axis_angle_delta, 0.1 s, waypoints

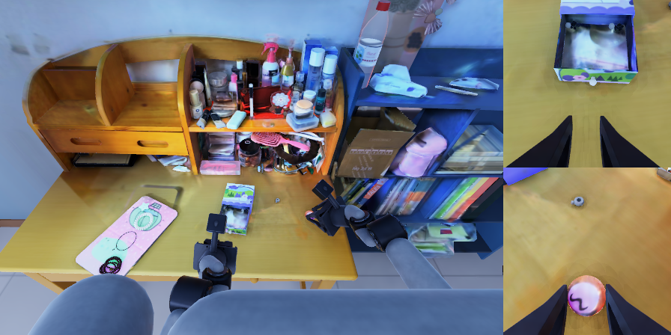R 493 -126 35, 50 54 -67, 74 -67 2, 32. L 389 138 46, 76 -11 -65, -13 -99 1, 24. Base. Camera 63 62 675, 70 0 -71, 0 -100 0

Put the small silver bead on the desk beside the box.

right position: -0.1 0.3 1.3; rotation: 0.71 0.33 0.63 0.5; gripper: 2.7
left position: 0.0 0.0 0.0; rotation: 0.90 -0.26 -0.36 0.6; gripper: 2.4
base: 0.0 0.0 0.0
